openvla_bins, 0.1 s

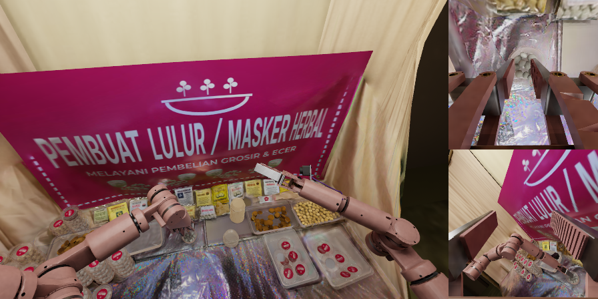R 90 45 543, -88 -39 28, 28 5 96, 68. L -149 324 836, 9 62 78, 99 -14 -1, 21. Base. Camera 833, 0 -77 -63

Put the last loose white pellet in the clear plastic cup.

128 128 128 128 128 128 215 128 128 128 128 128 128 71 128 128 128
